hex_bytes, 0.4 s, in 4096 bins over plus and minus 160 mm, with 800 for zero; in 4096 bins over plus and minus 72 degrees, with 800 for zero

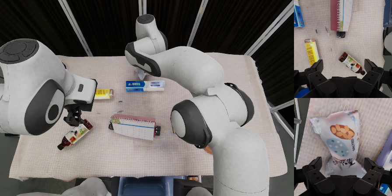R -8 800 530, 0 100 -1, 33 -1 -94, 85. L -233 555 177, -1 100 -2, -8 -2 -100, 85. Camera 860, -1 93 37, 100 1 0

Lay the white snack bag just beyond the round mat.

8137BD8F18368147F0005800800800800800800000
